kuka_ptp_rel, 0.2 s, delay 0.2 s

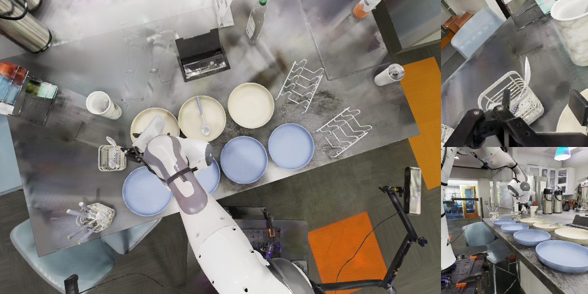R joints 22 21 14 -112 94 144 85, 539 501 162, 15 88 -45, 80 -38 -46, 70. Camera 450 206 988, 10 -6 -99, 2 -100 6

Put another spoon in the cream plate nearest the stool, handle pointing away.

PTP_REL {A1 1.86, A2 4.24, A3 0.84, A4 4.73, A5 0.12, A6 2.56, A7 0.35}
GRIP(70.1)
